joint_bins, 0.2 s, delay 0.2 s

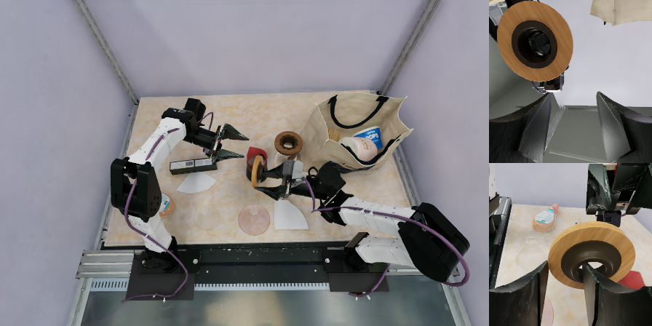R joints 42 68 21 54 -37 -7, 195 -1 213, 19 98 9, 97 -20 17, 41. L joints -16 101 86 -65 69 -85, 281 51 269, -20 -92 -34, 93 -28 23, 53. Camera -172 16 942, 51 4 -86, 0 -100 -4

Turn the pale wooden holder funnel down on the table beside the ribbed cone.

131 135 127 142 134 132 0 128 129 127 128 128 128 154
